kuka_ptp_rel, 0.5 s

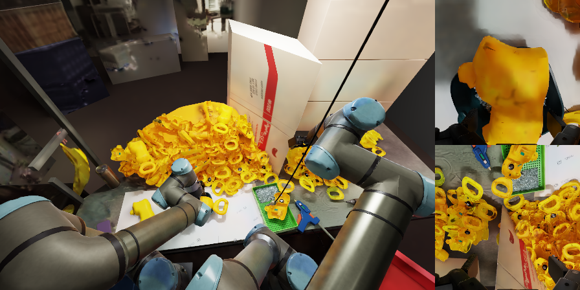R joints 45 -127 110 -96 -71 -40, 376 -301 424, 49 -1 -87, 0 100 -1, 88. L joints 56 -99 142 -139 -101 68, 329 118 67, -2 -20 -98, 98 -21 2, 87. Camera -91 29 943, 69 0 -73, -2 -100 -2

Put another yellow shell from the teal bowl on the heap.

L: PTP_REL {A1 -0.09, A2 0.02, A3 0.06, A4 -0.02, A5 0.10, A6 -0.06}
L: GRIP(40.7)
